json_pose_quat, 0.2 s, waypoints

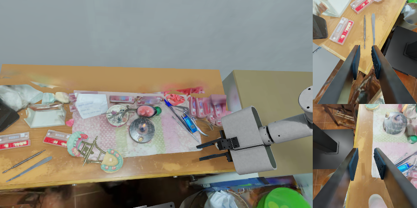R 447 -243 120, 0 59 -81, 100 -1 0, 27. L 484 362 84, 23 -54 -81, -92 -39 0, 19. Camera 382 29 733, 35 -23 -91, -18 -97 18
{"right": {"position": [0.447, -0.243, 0.120], "rotation": [0.217, -0.675, -0.670, -0.218], "gripper": 0.027}, "left": {"position": [0.484, 0.362, 0.084], "rotation": [0.172, 0.794, -0.522, 0.259], "gripper": 0.019}}

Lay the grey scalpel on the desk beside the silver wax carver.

{"right": {"position": [0.447, -0.240, 0.120], "rotation": [0.217, -0.671, -0.674, -0.221], "gripper": 0.028}, "left": {"position": [0.484, 0.364, 0.085], "rotation": [0.171, 0.794, -0.522, 0.260]}}
